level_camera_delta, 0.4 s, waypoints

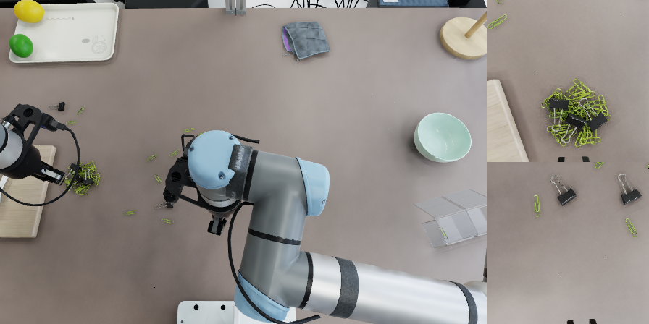R -36 696 137, 0 100 0, 29 0 96, 18. L -432 697 209, 0 100 0, 93 0 -36, 19. Camera 785, 1 94 34, 100 -1 0

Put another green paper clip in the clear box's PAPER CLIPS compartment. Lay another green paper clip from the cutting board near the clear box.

R337510512500466500499 L330501499500519500499
